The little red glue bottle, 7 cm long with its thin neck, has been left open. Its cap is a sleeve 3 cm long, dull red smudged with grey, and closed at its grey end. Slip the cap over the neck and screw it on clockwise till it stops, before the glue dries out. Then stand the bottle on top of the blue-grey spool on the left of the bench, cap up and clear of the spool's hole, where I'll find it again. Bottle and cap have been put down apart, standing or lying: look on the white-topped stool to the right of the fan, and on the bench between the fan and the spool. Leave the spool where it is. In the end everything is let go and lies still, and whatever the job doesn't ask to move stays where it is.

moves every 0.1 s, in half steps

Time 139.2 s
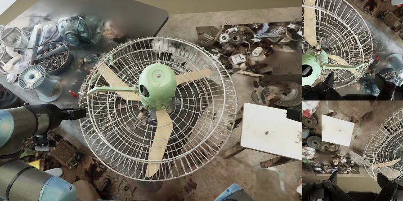C566 R593654302502587548400500503088 L413656312503588547400501504088

R502508501 L492504503501508503500
R504514502 L486506506502516505500
R511532505496500500500 L465516516507536512500
R514544507 L454522522510550516500
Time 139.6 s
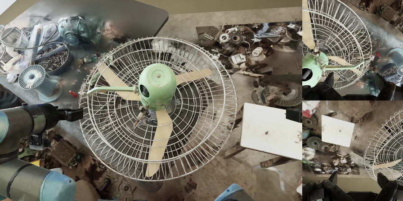C566 R595657303502588547400500503088 L409657314505587549402496518088

R520566510491500500500 L431532531514570525500
R523578511491500500500 L423534534517580529500
R529594514488500501500 L414538538523588534500
R531604515488502501500 L414538538525588535500
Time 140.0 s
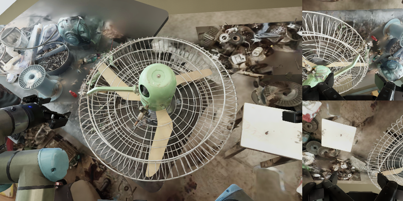C566 R599672305502591542400500503088 L395663320516583554426474562088

R533608514488502501500 L414540540529586536500
R532610516487500500500 L413540537531584537500
R533608514488500501490 L414536538534582539500
R532610516487500500490 L413536537536582540500
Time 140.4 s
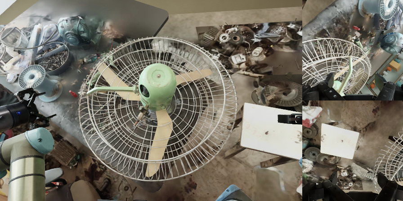C566 R605692308501594535400500504083 L380671327528577558476447581088

R533608514488500501460 L414534540539580539464
R532610516487500500462 L412536539542580541464
R531608515488500501463 L414536540544576542460
R532608516487500500479 L412536539548574544476
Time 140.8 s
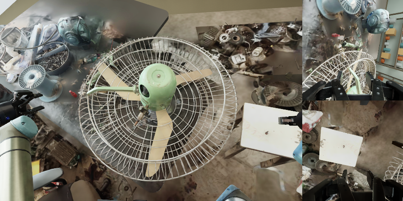C566 R611712311501596527400500504044 L364678334539569561530428562051

R532608516488500501494 L412536539550572543492
R532610516487502500500 L412536539552572543500
R531610515488502501500 L414536538554568544500
R531610515487502500500 L413536537556566545500
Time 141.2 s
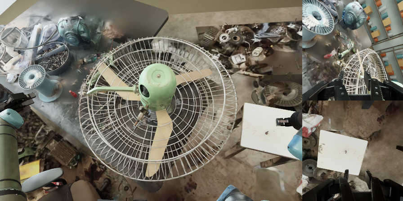C566 R617732314501598519400500505041 L348685341549561563569429514046

R533610514488500501500 L415538536560564545500
R533610514487500500500 L417540537562562546500
R534608517488500501500 L434550534565558545500
R532608516487500500500 L448558533565556545500
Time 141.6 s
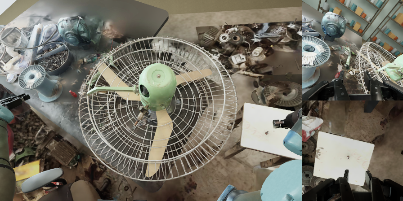C566 R623752316501599511400500505041 L334693347558551564581458460046

R531608515488500501500 L476578526562550542500
R529610514488500501500 L492592525557544537500
R525610512488502501500 L514614522542532527500
R522610511489502499500 L520626523532524520500
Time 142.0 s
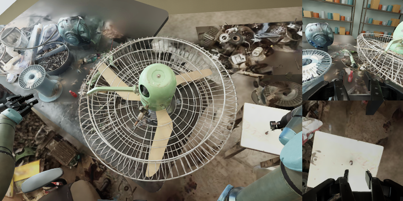C566 R628772318500600504400500505041 L333711351564543564573493432046

R514606507491500500500 L534634530517512511500
R509602504 L540636537509506504500
R505588503 L550624547
R502578501498500499500 L553614551
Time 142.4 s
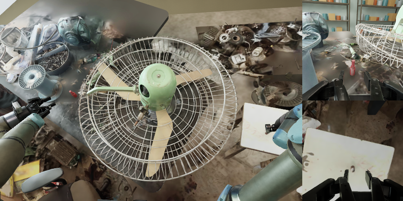C566 R629789319500600501400500505041 L339732357565541564570500429046

R502558501 L550586547
R500548500 L544568542
R502528501 L531538528
R502518501 L520526519
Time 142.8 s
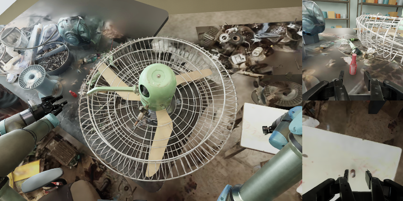C566 R629798319500600500400500505041 L348745365565541564570500429046

R502506501 L507508508
L503506504
hold
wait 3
R504504506 L506502505
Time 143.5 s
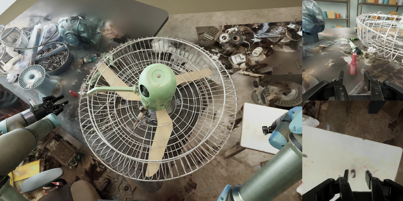C566 R630799319500600500400500505041 L348746366565541564570500429046

R506508510 L511504510
R509518513 L522510520
R507524512 L526514524
R508534515 L533520532
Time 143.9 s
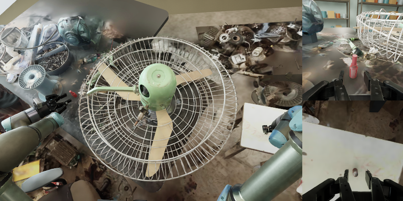C566 R631802321500600500400500505041 L352748369565541564570500428046

R507538512 L537520534
R503538508 L534520530
R501532503 L528516525
R499522502 L516510517
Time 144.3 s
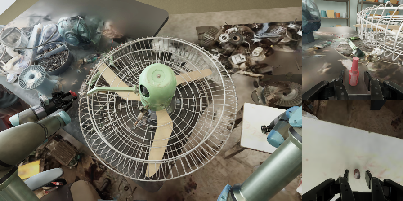C566 R632808323500600500400500505041 L358751375565541564570500428046

R500516500 L512506512
R500508500 L505502504
L504502502
hold
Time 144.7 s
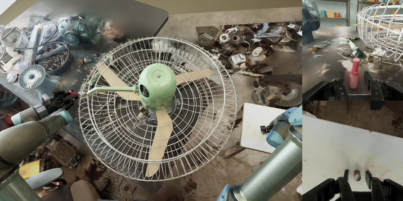C566 R632810323500600500400500505041 L359752376565541564570500428046

hold
R498500499500500500460 L500502500500500500460
R498500499500500500460 L503504499500500500460
R498500499500500500460 L503502499500500500460
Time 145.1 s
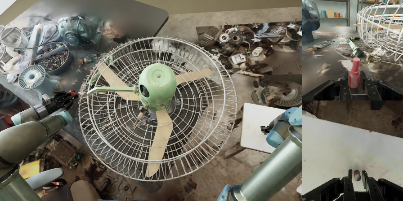C566 R632810323500600500400500505020 L359752376565541564570500428023

R498500499499500502476 L503500499498500499472
R498500499499500502485 L501502498498500499483
R498500499500500500485 L501500498498500499483
R498492499500500500485 L495494496500500500483
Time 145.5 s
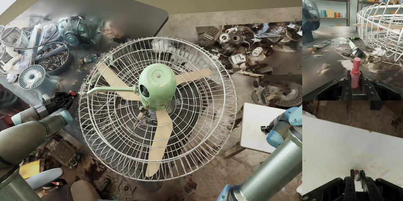C566 R632810323500600500400500505016 L359752376565541564570500428017

R500486500 L493488492
R500464500 L476470477
R501446503 L463454466
R499414502501500503490 L441432444
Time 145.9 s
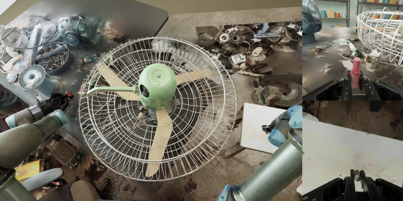C566 R632803322500600499400500505016 L354747371565541563570499428017

R499398502502500505490 L431420432
R494376499502500510490 L422404424
R487372498501500512490 L424398427
R472370493500500513490 L435384437
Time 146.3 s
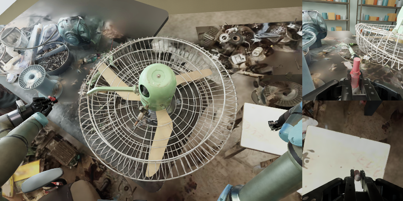C566 R630785322494600500400494505016 L343733360565541563570499428017

R462372490502500514490 L443372448
R447378485501500516490 L459362460500502504490
R437380483503500517490 L468356466499504506490
R430384479501500516490 L497366470498506513490
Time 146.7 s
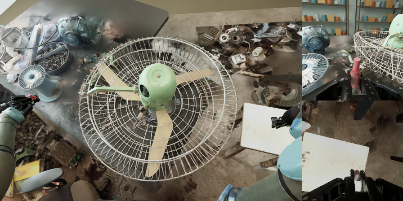C566 R622762320484599500401484505016 L334709351566543562569500427017

R427382480503500517490 L518378469497508514490
R426384479501500516490 L559402467495512520490
R427382480503500517490 L584416465494514522490
R427382480502500514490 L619436463494516522490
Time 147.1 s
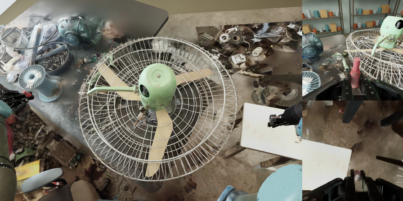C566 R607739315473596501404473505016 L345688345564553556563506422017

R429382481501500516490 L631446460494516522490
R427384480501500516490 L642452461494516522490
R427384480503500517490 L640452460494516522490
R422388482504500515490 L640456460492516521490
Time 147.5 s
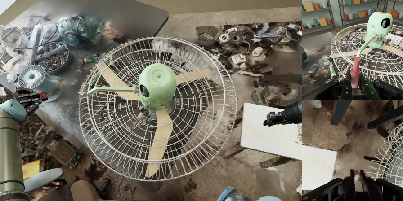C566 R593718311463593502407463505016 L370680338561564547553511416017

R417390484501500516490 L640460460492516521490
R409398486501500516490 L641472458493518519490
R403402488501500516490 L643482459493518519490
R395410491503500517490 L644498457493518519490
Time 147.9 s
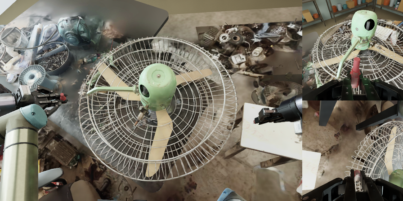C566 R577699309453588502412453505016 L396675330557573536542512410017

R393416492501500516490 L646508458493518519490
R389418494501500516490 L646518458491520518490
R389418494501500516490 L646518458491520518490
R387418494503500517490 L644520457492520516490
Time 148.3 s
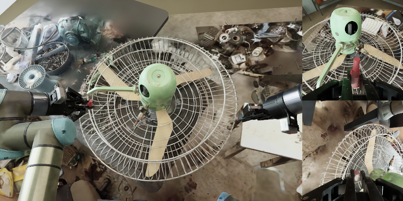C566 R557684307444583502417444505016 L423678323552582525529511405017

R387418494503500517490 L644520457492520516490
R387420494501500516490 L646520458492520516490
R387424494501500516490 L646520458492520516490
R385442494501500516490 L644520457490520515490
